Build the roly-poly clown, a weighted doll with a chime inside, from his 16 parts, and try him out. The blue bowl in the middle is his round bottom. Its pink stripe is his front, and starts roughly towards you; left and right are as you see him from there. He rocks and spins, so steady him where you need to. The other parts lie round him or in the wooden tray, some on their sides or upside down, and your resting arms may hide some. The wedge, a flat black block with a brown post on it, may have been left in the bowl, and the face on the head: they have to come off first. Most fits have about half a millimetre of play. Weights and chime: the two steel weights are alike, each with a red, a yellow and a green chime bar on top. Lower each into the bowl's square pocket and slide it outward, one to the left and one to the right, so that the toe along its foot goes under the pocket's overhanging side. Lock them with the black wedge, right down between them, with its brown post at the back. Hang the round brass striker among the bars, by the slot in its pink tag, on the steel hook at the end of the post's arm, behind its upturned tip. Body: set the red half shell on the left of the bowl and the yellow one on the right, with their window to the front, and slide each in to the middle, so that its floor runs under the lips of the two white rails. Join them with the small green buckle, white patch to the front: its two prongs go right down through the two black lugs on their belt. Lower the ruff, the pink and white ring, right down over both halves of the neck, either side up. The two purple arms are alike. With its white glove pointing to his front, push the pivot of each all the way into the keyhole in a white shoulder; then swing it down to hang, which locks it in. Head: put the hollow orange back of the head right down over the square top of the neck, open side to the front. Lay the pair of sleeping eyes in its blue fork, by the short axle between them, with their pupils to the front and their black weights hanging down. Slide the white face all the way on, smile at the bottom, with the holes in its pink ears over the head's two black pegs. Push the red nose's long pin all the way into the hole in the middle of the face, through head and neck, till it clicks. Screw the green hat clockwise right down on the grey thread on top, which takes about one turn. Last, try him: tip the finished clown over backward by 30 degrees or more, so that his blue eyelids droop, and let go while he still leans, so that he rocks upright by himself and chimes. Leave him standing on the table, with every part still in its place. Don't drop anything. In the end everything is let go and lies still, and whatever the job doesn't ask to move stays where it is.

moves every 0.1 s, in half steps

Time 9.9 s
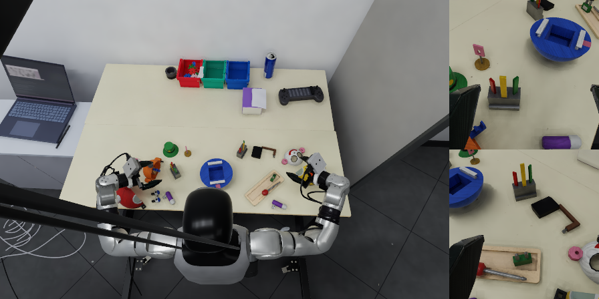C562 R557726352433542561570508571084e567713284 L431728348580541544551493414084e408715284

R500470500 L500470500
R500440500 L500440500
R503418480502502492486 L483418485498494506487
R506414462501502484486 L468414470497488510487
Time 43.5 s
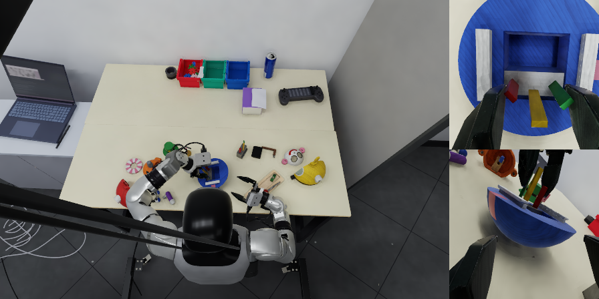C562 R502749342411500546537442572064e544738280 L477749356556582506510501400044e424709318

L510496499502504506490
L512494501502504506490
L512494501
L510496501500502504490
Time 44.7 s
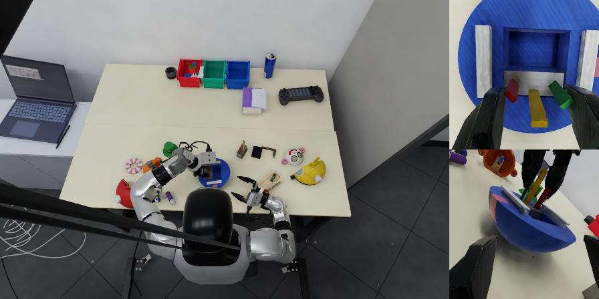C562 R502749342411500546537442572064e544738280 L478749356546588505510501401044e428706322

L512496499500504504490
L512496499
L512496499502504504490
L512496499502504504490
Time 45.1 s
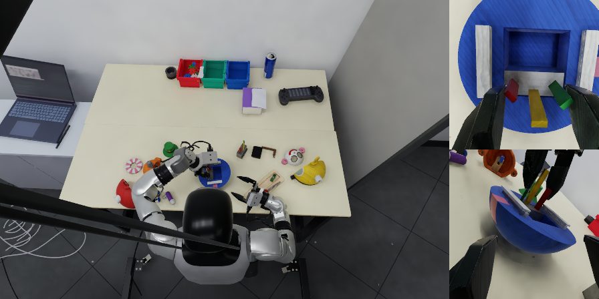C562 R502749342411500546537442572064e544738280 L479749356544590505510501401044e430706323

L512496499500504506490
L514496501500504506490
L512496499
L512498499502504504490
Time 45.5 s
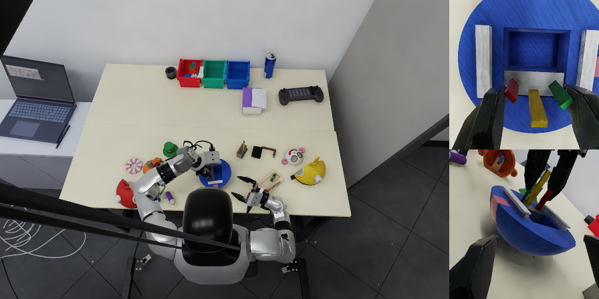C562 R502749342411500546537442572064e544738280 L479748356541591505510501401044e432705324

L512496499502504504490
L512496501500504506490
L514498501500504504490
L512498499500504504490
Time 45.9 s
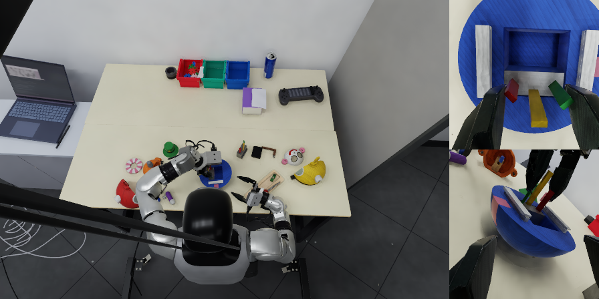C562 R502749342411500546537442572064e544738280 L480748356537593504510500401044e433704325

L512498499502504504490
L512498499502504506490
L514498499500504506490
L514498499500504506490
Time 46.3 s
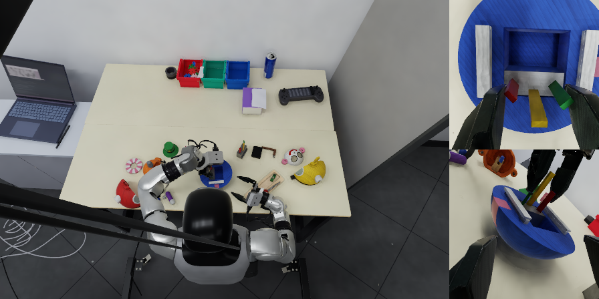C562 R502749342411500546537442572064e544738280 L481748356534594504511501401044e435703326

L512498499500504504490
L512498499500504504490
L512498499500506504490
L512498499502504504490
